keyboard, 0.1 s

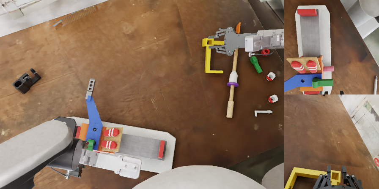R 233 888 439, -90 41 15, -8 -49 87, 24. L -156 800 57, 1 100 1, -17 1 -98, 26. Camera 979, 0 96 28, 100 0 0

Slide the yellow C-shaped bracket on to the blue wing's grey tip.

R> d16 f4 w1 k1 e2
